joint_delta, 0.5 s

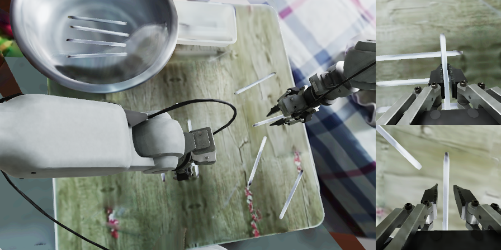R joints 28 44 -112 81 31 5 -38, 407 -266 17, -8 24 -97, 95 30 0, 26. L joints -4 -55 85 -107 -55 36 0, 289 -23 23, 3 -39 -92, -100 -9 1, 7. Camera 151 197 848, 27 -26 -93, -7 -97 25

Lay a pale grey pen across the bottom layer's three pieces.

R492504501493500502504499 L464481548502463470476493
